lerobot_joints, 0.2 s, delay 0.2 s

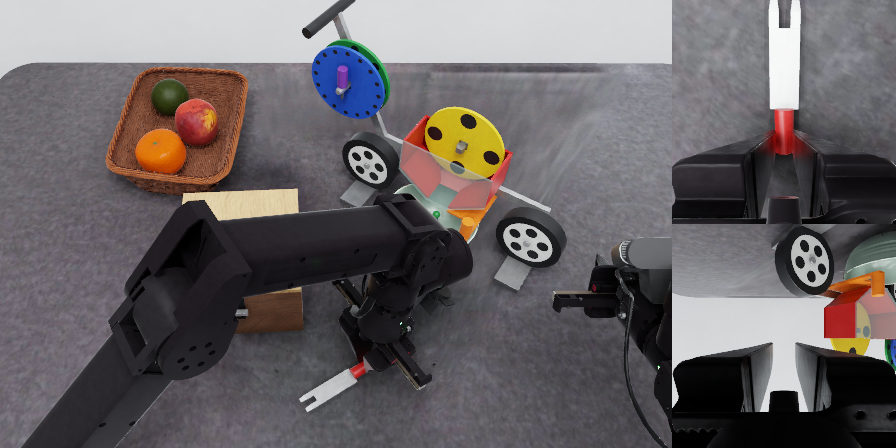R joints -7 33 21 -11 -4 -3, 275 -320 178, 91 0 -42, -1 100 -1, 18. L joints -56 138 114 -74 -1 -1, 229 -48 17, -10 14 -99, 83 55 0, 13. Camera -138 0 753, 63 -1 -78, 0 -100 1
{"right_j1.pos": -6.5, "right_j2.pos": 32.7, "right_j3.pos": 21.3, "right_j4.pos": -11.5, "right_j5.pos": -4.4, "right_j6.pos": -2.8, "right_grip.pos": 21, "left_j1.pos": -55.8, "left_j2.pos": 138.4, "left_j3.pos": 113.6, "left_j4.pos": -73.9, "left_j5.pos": -0.9, "left_j6.pos": -1.2, "left_grip.pos": 15}

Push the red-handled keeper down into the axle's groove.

{"right_j1.pos": -6.5, "right_j2.pos": 32.7, "right_j3.pos": 21.3, "right_j4.pos": -11.5, "right_j5.pos": -4.4, "right_j6.pos": -2.8, "right_grip.pos": 22, "left_j1.pos": -55.4, "left_j2.pos": 133.5, "left_j3.pos": 116.4, "left_j4.pos": -76.2, "left_j5.pos": -1.7, "left_j6.pos": -2.4, "left_grip.pos": 0}
